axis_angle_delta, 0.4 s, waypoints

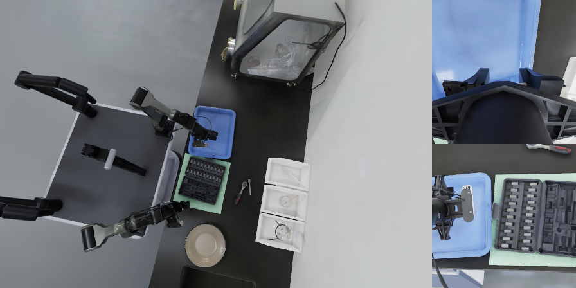R 242 -131 131, 37 31 -88, 85 27 45, 44. L 306 256 118, 47 -2 -88, 88 5 47, 45. Camera 400 -88 1337, -4 25 -97, 98 20 1

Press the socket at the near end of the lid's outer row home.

done
